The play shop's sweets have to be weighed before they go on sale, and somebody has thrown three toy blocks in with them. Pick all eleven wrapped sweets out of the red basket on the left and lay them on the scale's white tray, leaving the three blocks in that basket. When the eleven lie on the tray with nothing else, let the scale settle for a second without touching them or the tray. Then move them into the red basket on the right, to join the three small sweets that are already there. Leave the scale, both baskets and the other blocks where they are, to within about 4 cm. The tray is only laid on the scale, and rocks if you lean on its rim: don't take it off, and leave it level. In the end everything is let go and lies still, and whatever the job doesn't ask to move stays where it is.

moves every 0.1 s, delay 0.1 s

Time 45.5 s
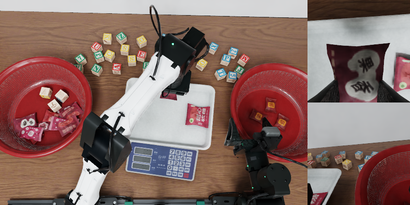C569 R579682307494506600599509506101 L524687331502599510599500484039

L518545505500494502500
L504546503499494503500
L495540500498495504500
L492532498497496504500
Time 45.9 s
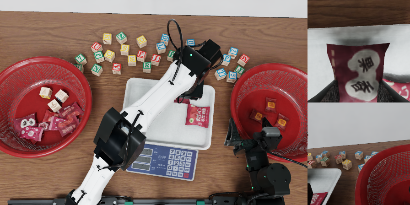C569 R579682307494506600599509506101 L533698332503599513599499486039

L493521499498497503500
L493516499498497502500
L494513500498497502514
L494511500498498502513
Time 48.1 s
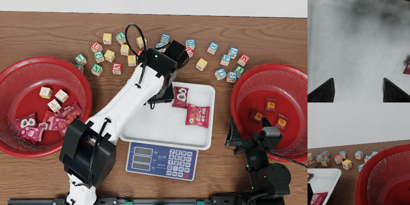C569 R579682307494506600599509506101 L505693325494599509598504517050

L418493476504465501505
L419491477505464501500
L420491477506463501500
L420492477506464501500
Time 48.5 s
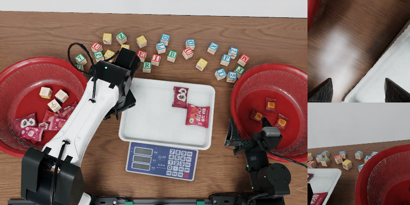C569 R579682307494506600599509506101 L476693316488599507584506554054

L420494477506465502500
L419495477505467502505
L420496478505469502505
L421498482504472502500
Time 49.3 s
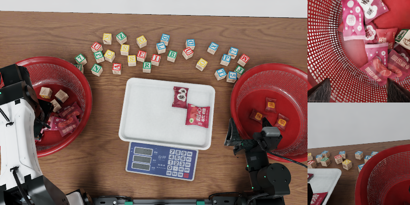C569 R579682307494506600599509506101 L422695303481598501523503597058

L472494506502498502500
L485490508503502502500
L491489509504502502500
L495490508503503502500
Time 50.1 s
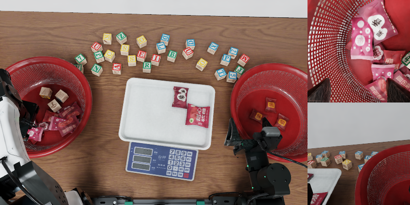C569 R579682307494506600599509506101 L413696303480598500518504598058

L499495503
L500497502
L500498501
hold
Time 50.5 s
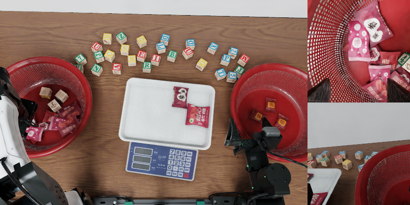C569 R579682307494506600599509506101 L413695304479598502520503598058

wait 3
L502508500501500500505
L503517499501500500505
L507541494
L512562488496500498500
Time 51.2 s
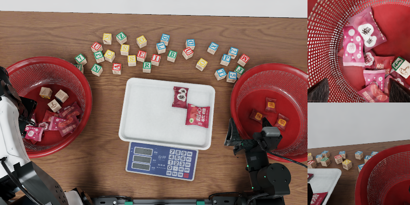C569 R579682307494506600599509506101 L411697306477597506520499598061

L510565487495500497500
L507562487494500496500
L506548488494500496500
L507537487494500496500
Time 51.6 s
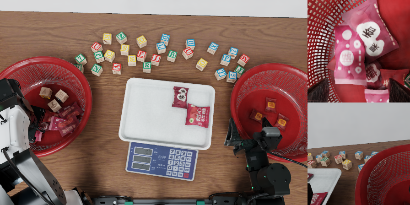C569 R579682307494506600599509506101 L411714307476597507520497598061

L506527487495500496500
L506524488495500496500
L508523487494500495500
L510522487493500495500
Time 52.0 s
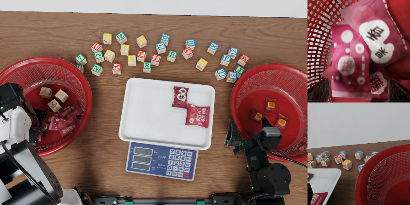C569 R579682307494506600599509506101 L410719306477597507519498598061

L510519487494500495500
L509516488494500496500
L509514488495500496494
L508513488495500497494
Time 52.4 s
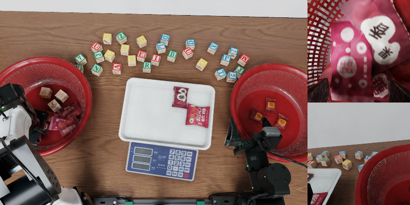C569 R579682307494506600599509506101 L411721306479598505519499598061

L508512489495500497487
L508512489495500497487
L507510490496500497487
L505507493498500498487
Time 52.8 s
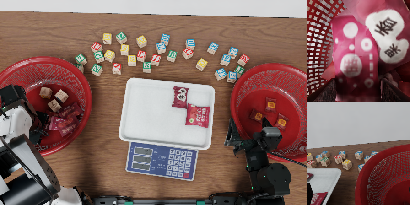C569 R579682307494506600599509506101 L412723304481598502520501598045

L503504496499500499487
L503503496499500499487
L503502496499500499487
L502502497499500499487
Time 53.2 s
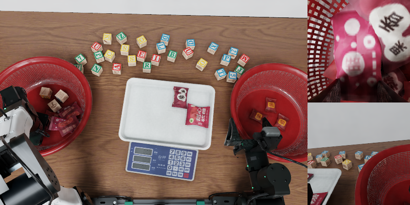C569 R579682307494506600599509506101 L412724304481598502520502598036

L502502497499500499487
L502502498499500500494
L501501498499500500494
L501501498499500500494
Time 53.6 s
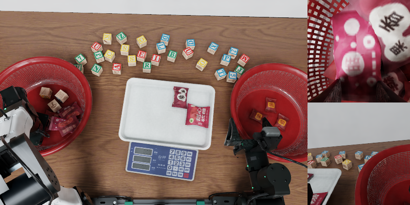C569 R579682307494506600599509506101 L412724304481598502520502598035

L501501498499500500504
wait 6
L499491504503500503508
L497482508506500505500
L500466511510500509500
L501452514514499512500
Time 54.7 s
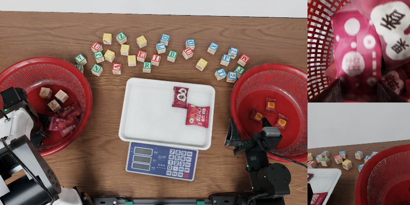C569 R579682307494506600599509506101 L413723303481598503520501598036

L501432520511510510500
L500422521504520506500
L504420530501533504500
L510420540502543502500
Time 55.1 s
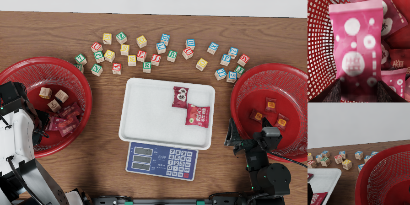C569 R579682307494506600599509506101 L416707303479598506530501596036

L526434539500549500500
L535448538499552499500
L545466535497553498500
L548474533496553497500
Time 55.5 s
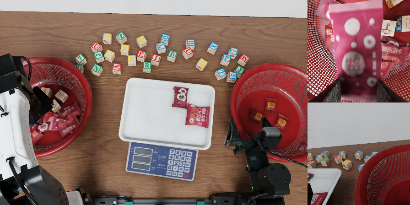C569 R579682307494506600599509506101 L425690312486599507570504571036

L553478533497552496500
L555479533497551496500
L554480532498545496500
L551481530500539496500
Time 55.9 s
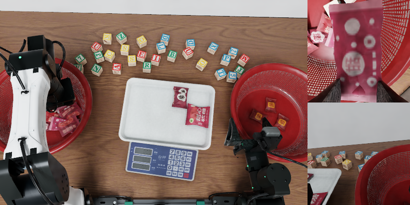C569 R579682307494506600599509506101 L443687318495600500597504525036

L538483525502528497500
L527484520504519497500
L514485515505510498500
L508486512505506499500
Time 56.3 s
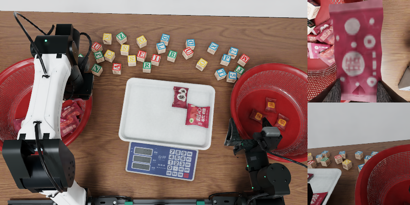C569 R579682307494506600599509506101 L454686323498600496600501497036

L505487511505504499500
L505488511506503499500
L505487511506502499500
L505487510506502499500
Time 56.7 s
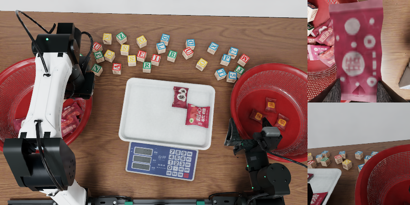C569 R579682307494506600599509506101 L455685324499600496600501494036

L504490509505502499500
L502494504
L501496502
L501497501
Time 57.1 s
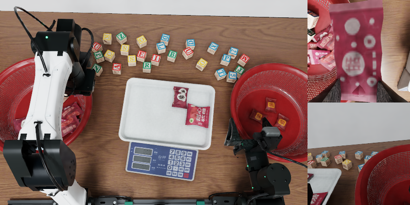C569 R579682307494506600599509506101 L456683326500600500600500493036

L500498501
hold
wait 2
L507500500501499501500
L514500500502499501500
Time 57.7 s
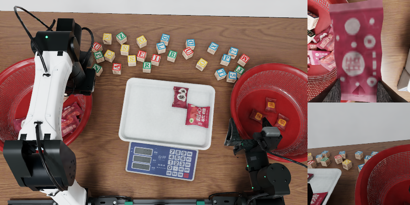C569 R579682307494506600599509506101 L456683326500600500600500492036

L535502499506499503500
L549504499511498504500
L562506494514496506500
L564508492516494507500
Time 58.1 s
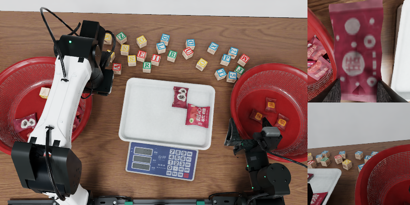C569 R579682307494506600599509506101 L471683328500600509599502486037

L561515493517491508500
L556522494517490509500
L537533496514488509500
L522541498513488509500
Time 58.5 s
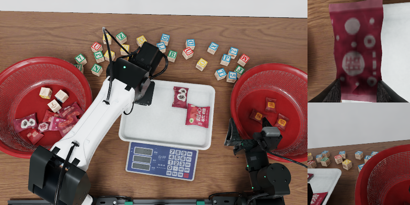C569 R579682307494506600599509506101 L498687326498596529599507484037

L502545499507489508500
L489546499502491508500
L486537498500493507500
L487529498500495506500
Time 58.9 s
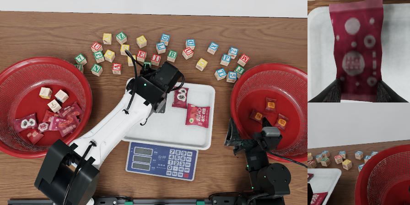C569 R579682307494506600599509506101 L504698327494593537599510491037

L488520498500496506500
L489515498499496505500
L490513497499496505514
L490512497499497505513
